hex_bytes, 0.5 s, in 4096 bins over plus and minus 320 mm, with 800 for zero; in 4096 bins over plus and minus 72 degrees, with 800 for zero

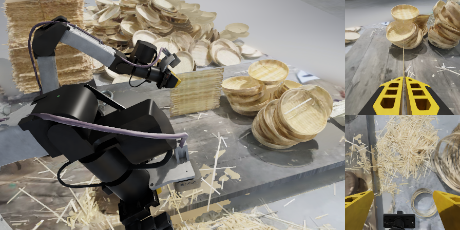R -20 435 340, 45 88 13, 23 3 -97, 94. L 20 569 1059, 85 44 29, 31 4 -95, 2. Camera 738, 0 57 82, 100 0 0

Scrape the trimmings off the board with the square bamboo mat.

8008008008008008000007EFB987D97517F1881FFF
